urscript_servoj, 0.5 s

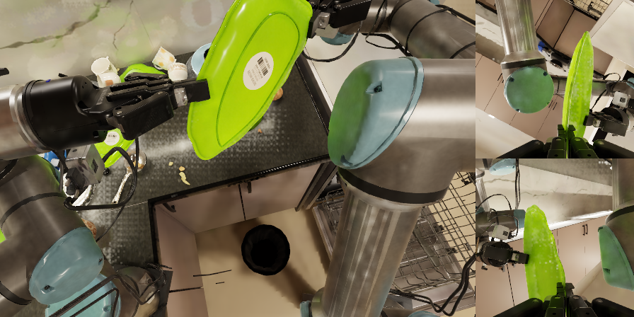R joints 92 -52 75 -191 68 0, 393 -56 514, -92 34 20, -33 -94 8, 4. L joints 49 -130 139 -184 -119 -26, 270 72 527, 34 -94 -7, 82 33 -47, 4. Camera 77 -10 771, 41 10 -91, 11 -99 -6
servoj([1.6103, -0.9122, 1.3135, -3.3252, 1.1834, 0.0003]) # right
rq_move(244) # right
servoj([0.8495, -2.2671, 2.4226, -3.2147, -2.0718, -0.4480]) # left
rq_move(243) # left

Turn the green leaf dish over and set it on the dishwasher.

servoj([1.5743, -0.9368, 1.1477, -3.4453, 1.1579, -0.2036]) # right
rq_move(255) # right
servoj([0.8823, -2.2650, 2.4096, -3.1272, -2.1273, 0.0263]) # left
rq_move(255) # left
